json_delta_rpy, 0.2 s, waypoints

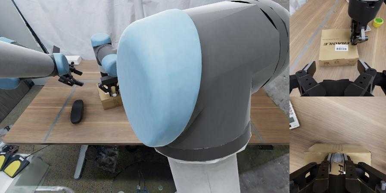R 534 191 106, 0 -1 -100, -38 92 0, 22. L 551 344 192, 25 -66 -71, -93 -36 0, 85. Camera 10 24 622, 69 0 -72, -1 -100 -1

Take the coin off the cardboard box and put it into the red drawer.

{"right": {"position": {"x": -0.1, "y": -0.2, "z": 29.1}, "rotation": {"roll": 0.3, "pitch": -0.1, "yaw": -0.1}, "grip": 0.00}, "left": {"position": {"x": -0.2, "y": -0.9, "z": -0.6}, "rotation": {"roll": 0.0, "pitch": 0.0, "yaw": -0.1}}}
